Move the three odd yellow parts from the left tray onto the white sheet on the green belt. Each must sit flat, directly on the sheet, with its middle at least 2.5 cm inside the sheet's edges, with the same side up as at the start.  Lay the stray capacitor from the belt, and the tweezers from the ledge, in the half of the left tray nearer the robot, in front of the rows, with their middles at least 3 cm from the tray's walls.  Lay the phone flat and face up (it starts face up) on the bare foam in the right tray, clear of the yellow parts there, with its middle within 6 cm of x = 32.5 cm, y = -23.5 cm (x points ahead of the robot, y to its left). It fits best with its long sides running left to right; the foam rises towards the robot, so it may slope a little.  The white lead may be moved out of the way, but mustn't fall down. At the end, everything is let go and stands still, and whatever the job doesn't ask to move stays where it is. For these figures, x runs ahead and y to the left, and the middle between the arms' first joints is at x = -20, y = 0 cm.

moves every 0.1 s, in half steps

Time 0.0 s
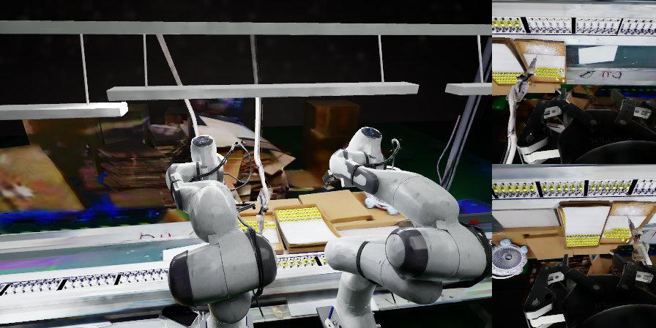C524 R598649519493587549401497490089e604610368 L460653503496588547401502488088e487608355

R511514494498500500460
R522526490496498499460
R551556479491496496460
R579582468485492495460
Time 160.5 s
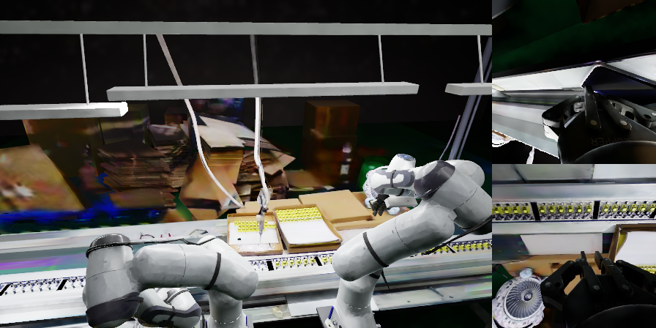C524 R660695533497597525400500490024e637596406 L441780462533576556406519530000e416635376

L490510476498500510500
L492508478499500508500
L490508476499500508500
L490508476498500510500
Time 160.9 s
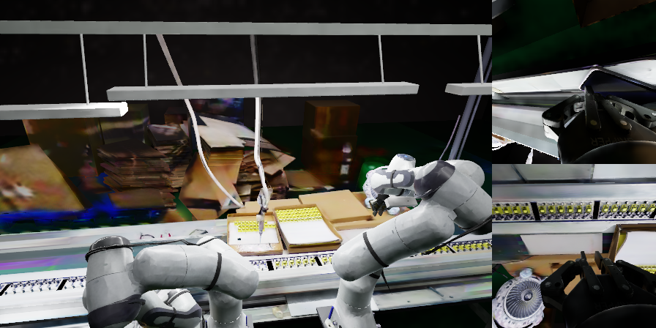C524 R660695533497597525400500490024e637596406 L439780460531577556406517528000e418635374

L492508476498500510500
L495508481499502508500
L498508487
L500508492
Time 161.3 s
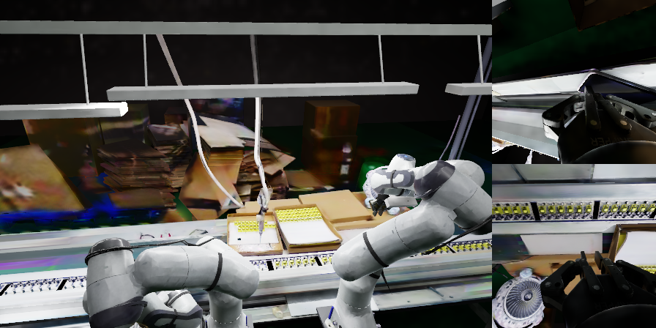C524 R660695533497597525400500490024e637596406 L438780458528578556405515527000e419635372

L501508494
L501508494
L501508494
L501508494
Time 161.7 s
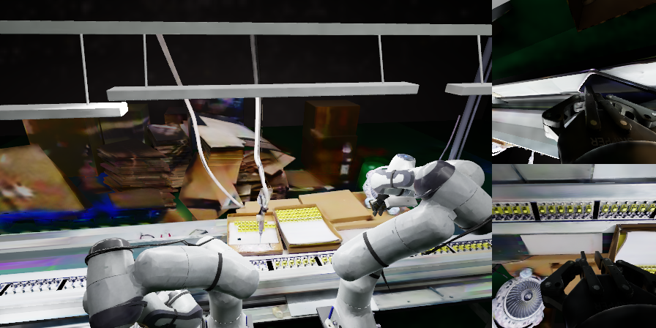C524 R660695533497597525400500490024e637596406 L438780458528578556405514529000e419635372

L501508494
L501508494
L501508494
L501508496
L501508496
L501508496
L501496496
L500486498
L502482511496500497500
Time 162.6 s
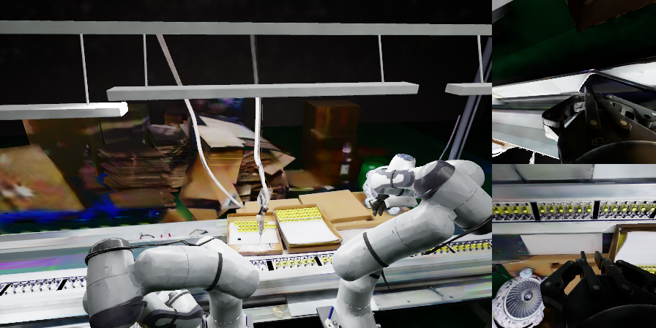C524 R660695533497597525400500490024e637596406 L438780458528579555405513529000e419635372

L505478525495500495500
L508478544494502491500
L510482557490504488500
L509484551490504490500
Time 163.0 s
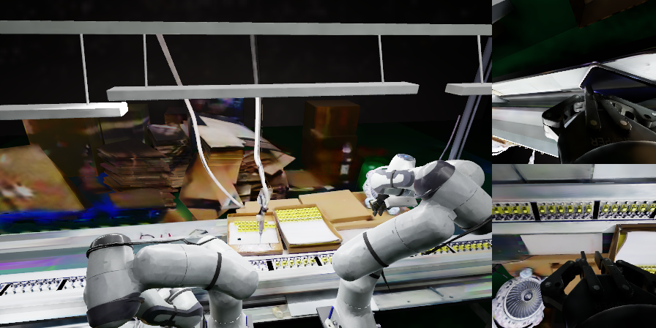C524 R660695533497597525400500490024e637596406 L440779462531579554406516531000e416634376

L505490548490502490500
L498492544492500490500
L492494541492498490500
L491496535495496493500
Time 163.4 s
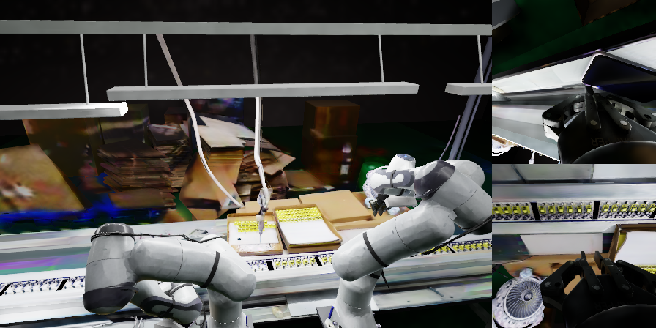C524 R660695533497597525400500490024e637596406 L442779466534580549408519533000e413633384

L492498531497496493500
L495500528497496493500
L495502526499494494500
L495506526499494494500
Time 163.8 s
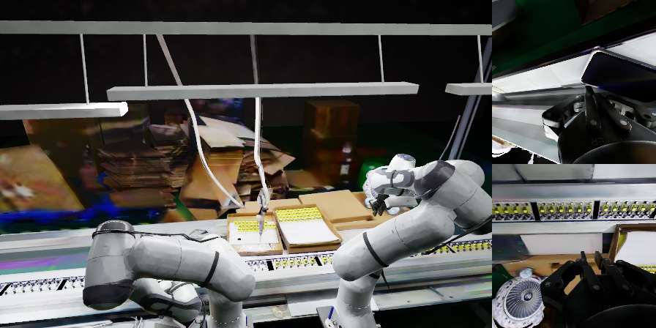C524 R660695533497597525400500490024e637596406 L442780467535580548408519534000e412633387

L497508526499494494500
L497512528499494494500
L499516528499494494500
L499514528499492494500
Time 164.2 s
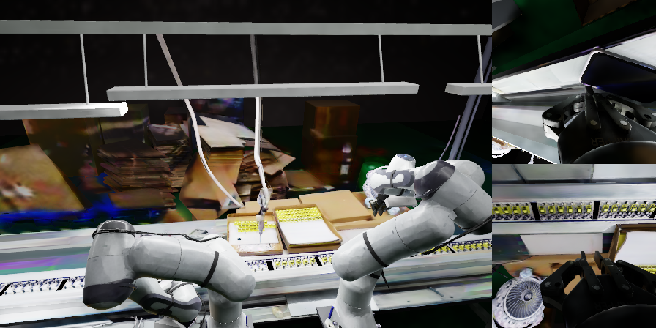C524 R660695533497597525400500490024e637596406 L441780467535581548408519534000e411633387

L501512529499492494500
L501510529500492492500
L501510529500492492500
L501510529500492492500
L501510529501492492500
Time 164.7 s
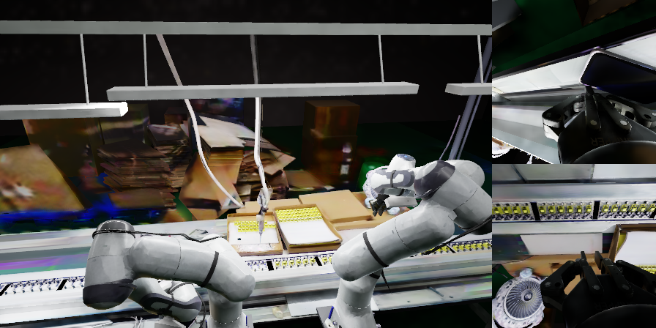C524 R660695533497597525400500490024e637596406 L441780467534581548408520533000e411633388

L501510527501494494500
L501510527501494494500
L499510526501494494500
L499510526501496494500
L499510526501496494500
L499510526501496494500
L499510526501496494500
L500502522501496494500
L499494516501494494500
L499488516501494494500
L499482514501496494500
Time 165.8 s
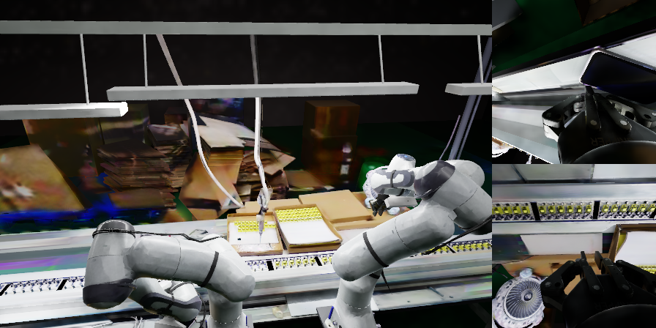C524 R660695533497597525400500490024e637596406 L441780467535581548408520533000e411633388

L500482520501496494500
L499484526501496494500
L499486524501496494500
L500488520501496496500
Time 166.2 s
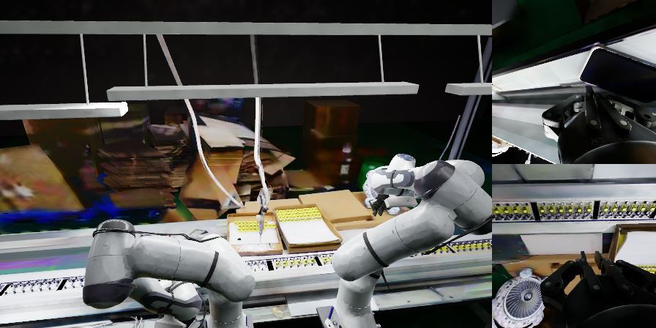C524 R660695533497597525400500490024e637596406 L441780468535581548408521532000e411633388

L501488518
L501490518
L501490516
L501490516
L499492514
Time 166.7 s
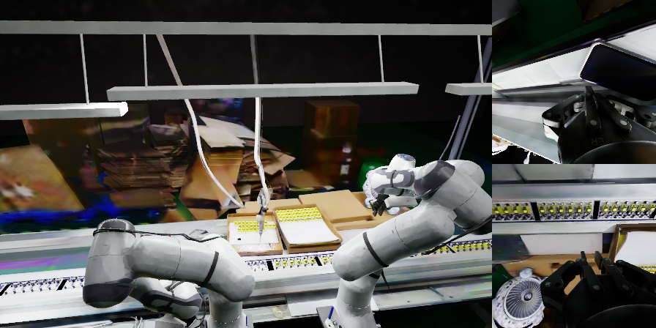C524 R660695533497597525400500490024e637596406 L441779469535580548407521531000e411633388

L500494510
L499498504
hold
hold
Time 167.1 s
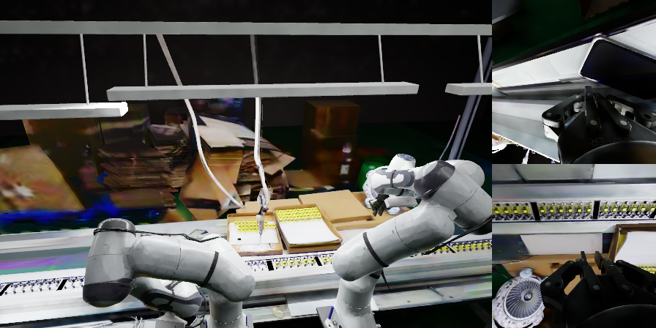C524 R660695533497597525400500490024e637596406 L442778470535580549407522530000e411633389

hold
L498502500
L498506500
L500510500
L500512498
L502516498
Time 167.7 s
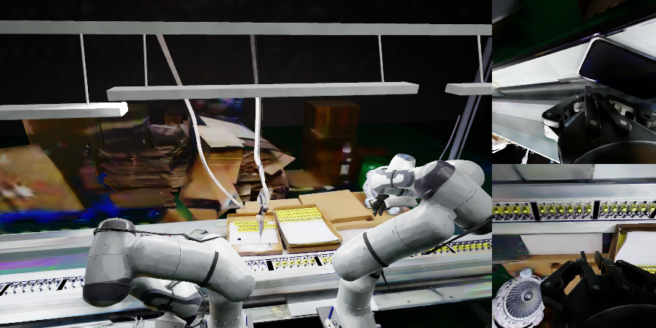C524 R660695533497597525400500490024e637596406 L441778471535580549407522530000e411633389

L502518498
L504520499
L504522501
L506518501
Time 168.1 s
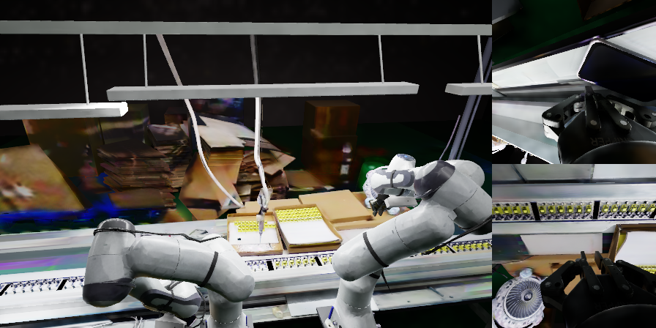C524 R660695533497597525400500490024e637596406 L441780470535580548407522530000e410633389

L504516501
L504514501
L504512499
L504512499
L504512499
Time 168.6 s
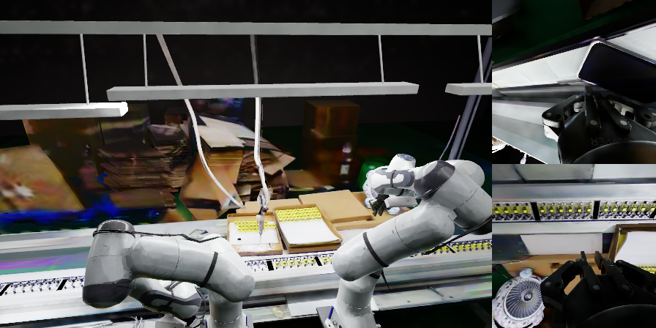C524 R660695533497597525400500490024e637596406 L441780470535580549407523530000e410635389

L504510499
L502508500
L500504500
hold
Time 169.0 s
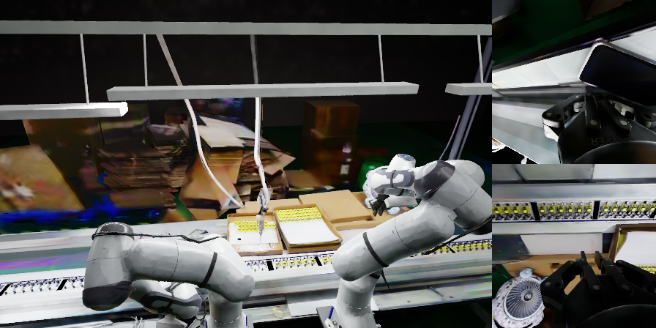C524 R660695533497597525400500490024e637596406 L442782470536580549408523530000e409636389

hold
hold
hold
hold
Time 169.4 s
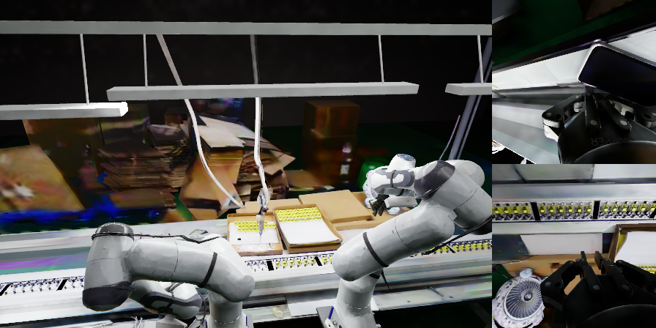C524 R660695533497597525400500490024e637596406 L441782470535580549407522530000e409636389

hold
hold
hold
hold
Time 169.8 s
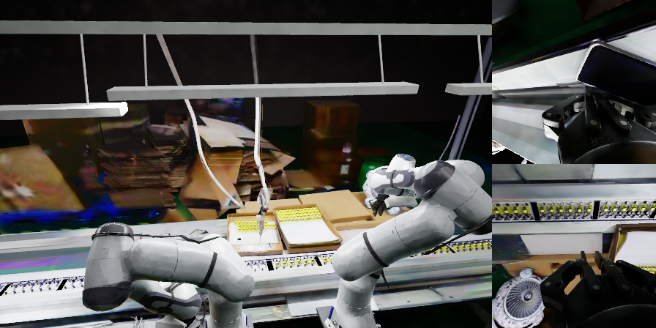C524 R660695533497597525400500490024e637596406 L441782470535580549407522531000e409636389

hold
L499498494
L496500489
L495500483
L492498478502498502500
L490496476
L489496473501496504500
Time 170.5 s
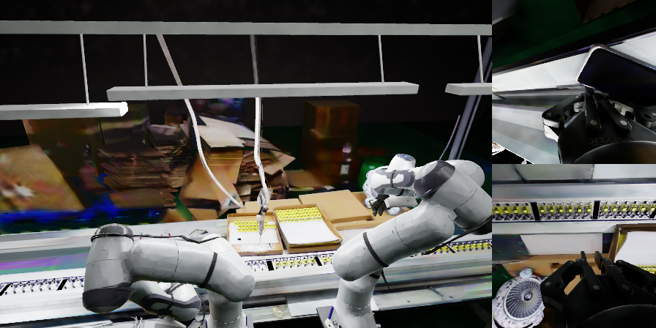C524 R660695533497597525400500490024e637596406 L440782469534580549407521530000e410637387

L489496470501496504500
L492496468499498506500
L492496468499498506500
L493496470499498508500
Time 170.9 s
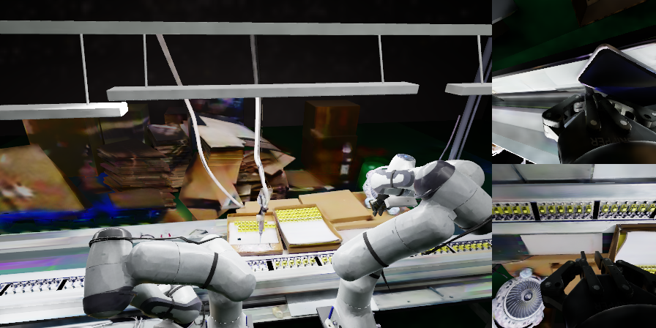C524 R660695533497597525400500490024e637596406 L439782466531581550406519529000e411637384

L491496470499498508500
L491496470499498506500
L494496477
L494498477499498506500
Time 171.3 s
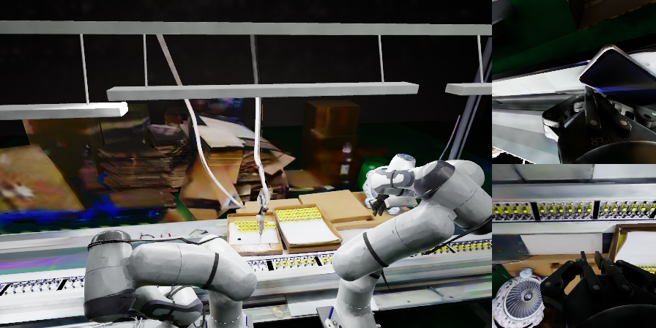C524 R660695533497597525400500490024e637596406 L437782463529582550405517527000e413637381

L493498474499498506500
L496496477
L496496477
L494496477
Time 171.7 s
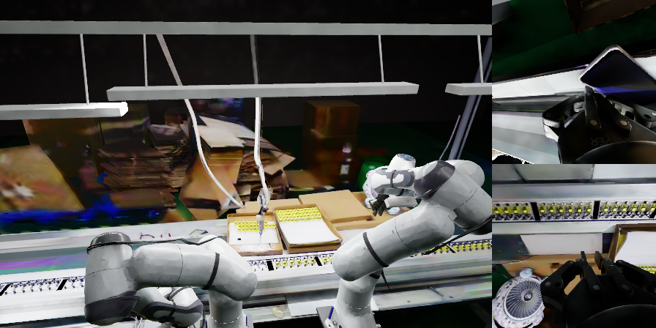C524 R660695533497597525400500490024e637596406 L436782462527582550405515526000e413637379

L496496479
L497496483
L499496486
L499496486
L499496486
L499496486
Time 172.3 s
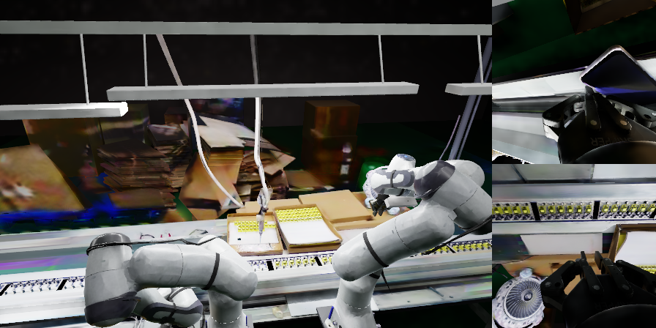C524 R660695533497597525400500490024e637596406 L436782461526582550405515526000e414637379

L499496486
L498496487
L500496490
L501496492
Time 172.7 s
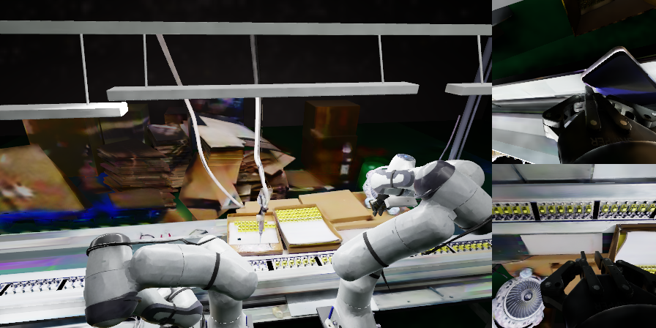C524 R660695533497597525400500490024e637596406 L436782460526583550404514526000e415636378

L502496498
L502496502
L503496505
L503496505e501502496
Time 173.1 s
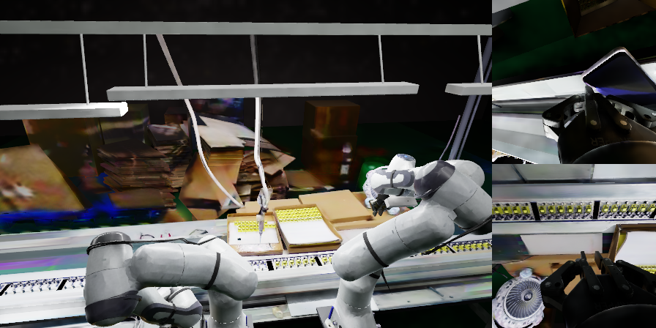C524 R660695533497597525400500490024e637596406 L436782459526583550405514526000e415635378

L503498505
L503498505
L499498508
L497498507
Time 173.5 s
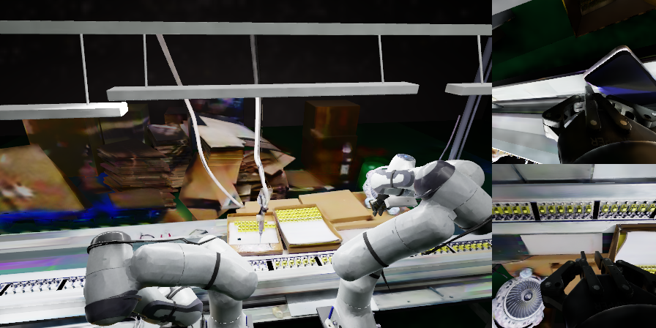C524 R660695533497597525400500490024e637596406 L436782459527583549405514527000e415635378

L497500506
L495502503
L496504501
L494504501
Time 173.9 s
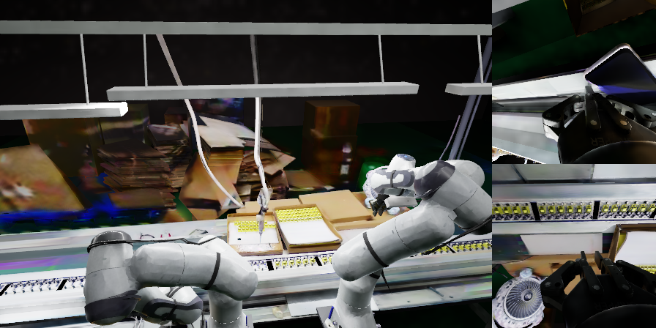C524 R660695533497597525400500490024e637596406 L437782459527583549405515527000e415635378

L496504501
L498502502
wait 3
L500486502
L498468502
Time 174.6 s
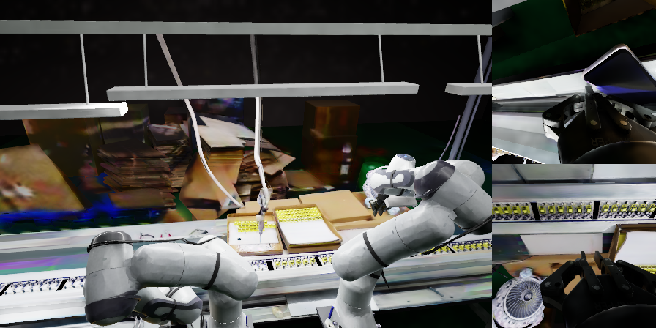C524 R660695533497597525400500490024e637596406 L436781460526582550405515526000e415634378

L490460498495494503540
L484456489487490504540
L478458477473480503540
L471464470460472505540
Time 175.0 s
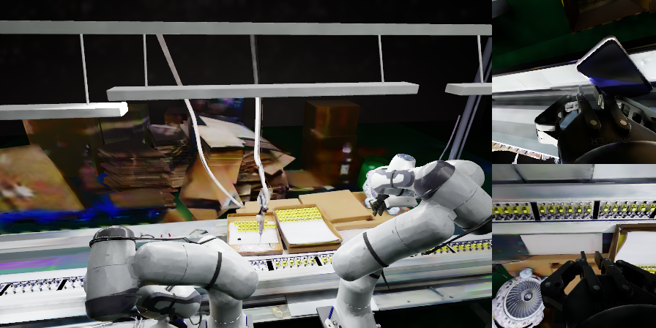C524 R660695533497597525400500490024e637596406 L432777461523583550403515521027e416631378

L467468467452468505540
L465472469448466504540
L461472470448466506536
L452472473448464508524
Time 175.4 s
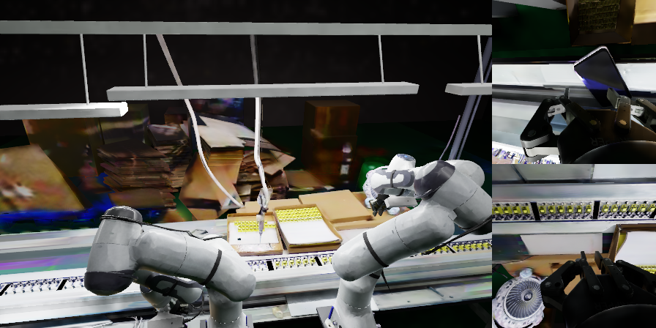C524 R660695533497597525400500490024e637596406 L427774457515593532402517496083e415623392

L451476477451460509511
L454480483457456510500
L463486489464452509500
L474494489468450510500e512476608
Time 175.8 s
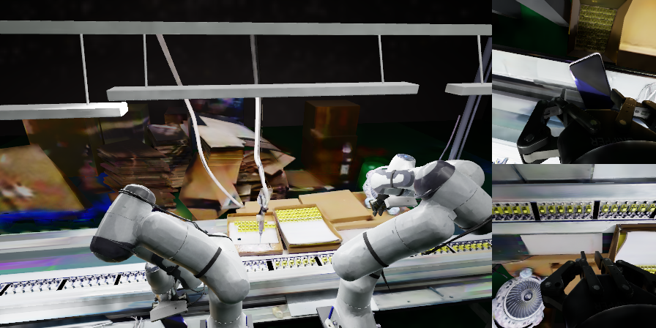C524 R660695533497597525400500490024e637596406 L423772456509598516405513472088e415617410

L481498490472448509500e513480602
L484500487472448509500
L482496486474454509500
L478494490478460510500e531476595
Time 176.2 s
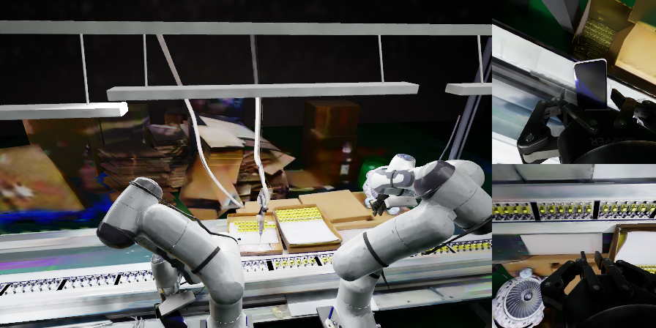C524 R660695533497597525400500490024e637596406 L424772455506600506415508448088e415616422

L477496492484468511500e536470588
L478494490486476510500
L481490494490486508500
L480488496495492507500
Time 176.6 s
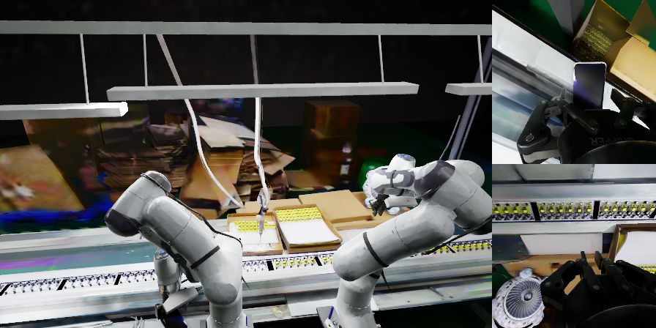C524 R660695533497597525400500490024e637596406 L424773455504600500421503439088e418615431

L480490496497494506500
L483492493499496506500
L483494493497496506500
L487494495
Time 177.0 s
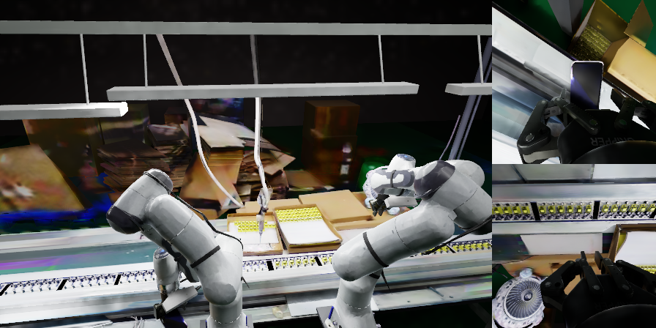C524 R660695533497597525400500490024e637596406 L422772454502600499423501437088e419613432

L492496500
L497498504
hold
hold
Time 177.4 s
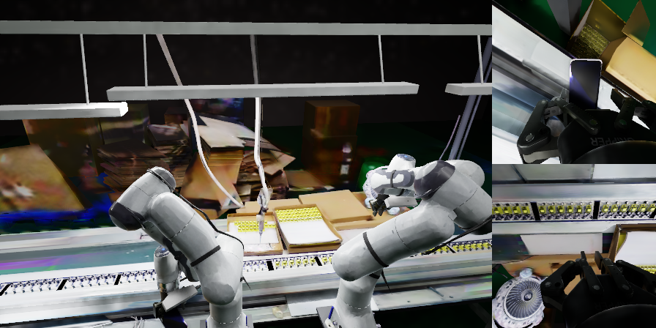C524 R660695533497597525400500490024e637596406 L421771455501600498423500436088e420612434

L501502496
L501502496
hold
hold
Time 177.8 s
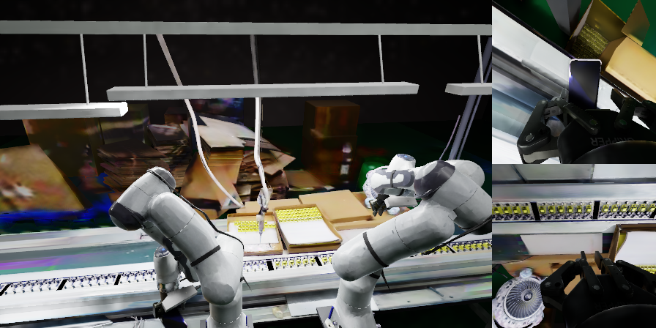C524 R660695533497597525400500490024e637596406 L421772454501600498423499437088e420612434

hold
L505502497
L505502497
L505500497
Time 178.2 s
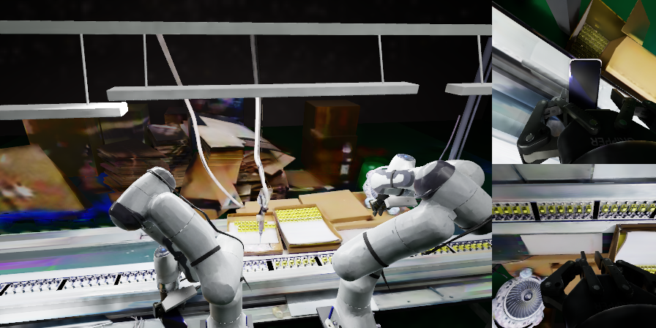C524 R660695533497597525400500490024e637596406 L421772454501600498422500437088e420612434

L503500496
hold
hold
hold
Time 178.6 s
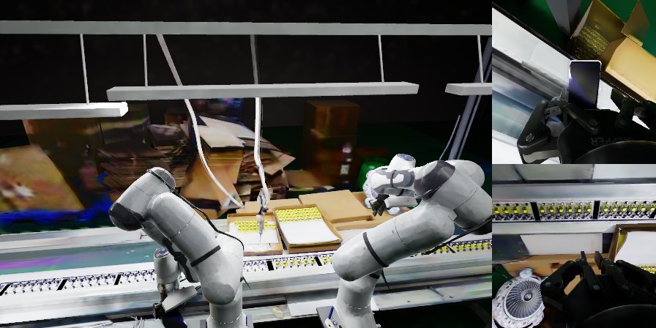C524 R660695533497597525400500490024e637596406 L421772454501600498423500437088e420612433

hold
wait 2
L499514506502502500500
L497528507
L497540506500502498500e479534516
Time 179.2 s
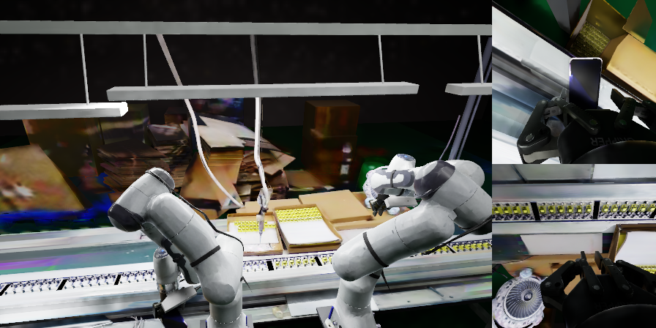C524 R660695533497597525400500490024e637596406 L421773455501600500422501438088e420613433

L498550502e475544524
L498552500
L497550504
L493540507
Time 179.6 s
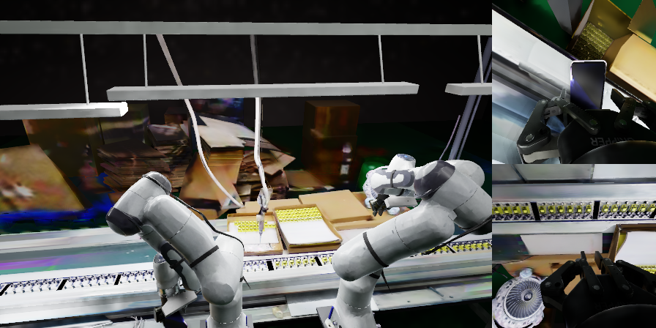C524 R660695533497597525400500490024e637596406 L422777455503600501421503439088e417617434

L487536504e490532533
L483534503497500506500e493528537
L486530501495500505500
L494528501495500503500
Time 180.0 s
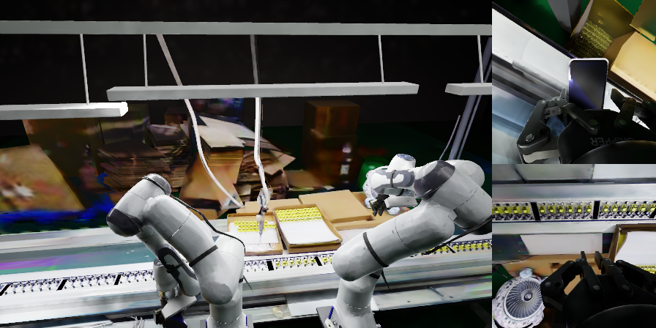C524 R660695533497597525400500490024e637596406 L421781455502600501421502439088e416620436

L496526499
L494526501
L490528498e493524525
L488528498e495526528
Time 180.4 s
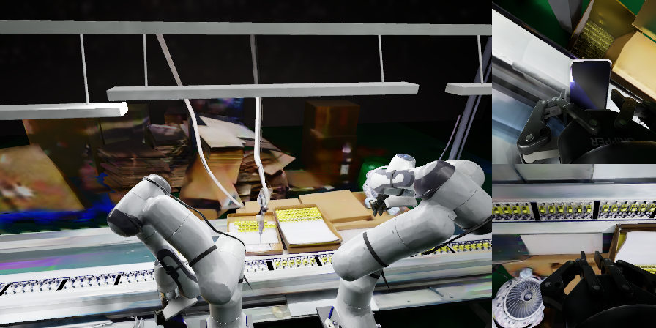C524 R660695533497597525400500490024e637596406 L422783455503600501421503439088e415621437

L490524498
L494520499
L492516500
L490514500
